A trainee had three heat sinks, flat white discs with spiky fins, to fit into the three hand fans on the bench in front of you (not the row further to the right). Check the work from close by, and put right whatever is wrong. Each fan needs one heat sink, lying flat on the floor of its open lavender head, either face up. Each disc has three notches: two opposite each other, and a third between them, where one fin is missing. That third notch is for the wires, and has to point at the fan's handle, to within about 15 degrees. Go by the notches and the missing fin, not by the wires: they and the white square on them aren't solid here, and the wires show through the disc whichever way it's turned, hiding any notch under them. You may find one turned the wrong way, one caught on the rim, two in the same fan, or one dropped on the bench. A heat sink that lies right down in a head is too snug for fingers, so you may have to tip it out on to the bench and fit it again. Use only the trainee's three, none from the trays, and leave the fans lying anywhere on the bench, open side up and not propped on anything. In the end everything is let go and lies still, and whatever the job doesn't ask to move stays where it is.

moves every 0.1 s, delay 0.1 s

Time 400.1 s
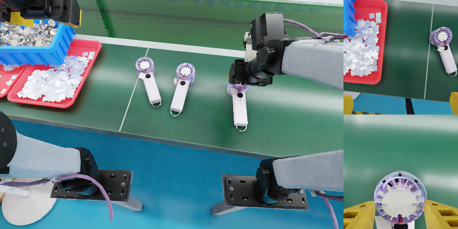C560 R554619352504585552600500492045 L436566346501589545600501495090

R501510502
R501511502
R501512502
R501513501
R501514500
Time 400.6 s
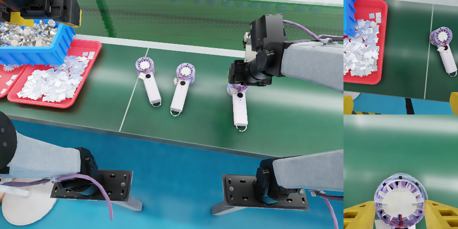C560 R554620353503584554600501492045 L436566346501589545600501495090

R501513499497500500500
R501512499
R501511499497500500500
R501510499497500500500
R501510499497500500500
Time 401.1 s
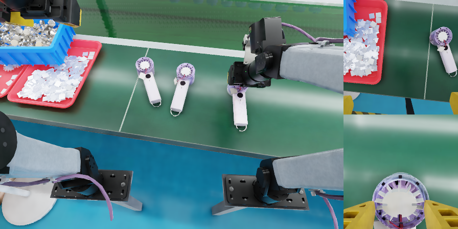C560 R554621352503584554600501492045 L436566346501589545600501495090

R501510498497500499500
R501509498
R501505498
R501502498
R500501498
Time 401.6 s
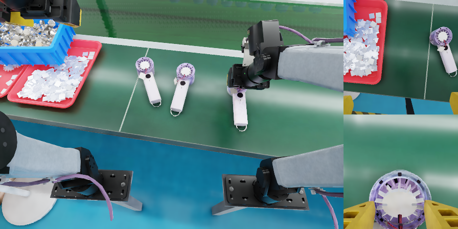C560 R554624352504585552600500492045 L436566346501589545600501495090

R500501497
R501501495
R500501494
R500501494
R500501493
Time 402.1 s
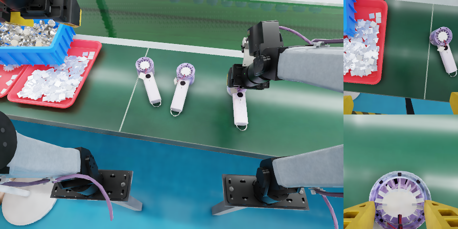C560 R555624352504585553600500492045 L436566346501589545600501495090

R500501493
R500501493
R500501493
R500501494
R500501495
